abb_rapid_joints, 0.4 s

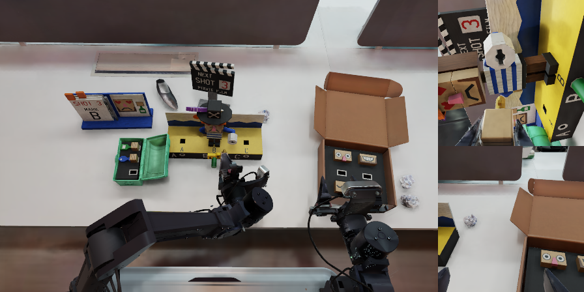R joints -2 17 16 -9 -4 1, 255 -300 197, 98 3 -21, 3 -100 -2, 71. L joints -65 118 69 16 -76 62, 342 -28 128, 96 22 -18, -19 3 -98, 20. Camera -2 -3 876, 46 -1 -89, 0 -100 1
T_ROB_R: MoveAbsJ [-2.1,16.8,16.2,-9.4,-4.0,0.7], vmax, fine, tool0;
T_ROB_R: g_MoveTo 70.8;
T_ROB_L: MoveAbsJ [-65.2,117.8,69.5,15.9,-75.6,61.6], vmax, fine, tool0;
T_ROB_L: g_MoveTo 19.7;

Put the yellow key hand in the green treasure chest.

T_ROB_R: g_MoveTo 72.1;
T_ROB_L: MoveAbsJ [-59.8,104.7,73.5,-26.8,-61.4,41.1], vmax, fine, tool0;
T_ROB_L: g_MoveTo 13.7;
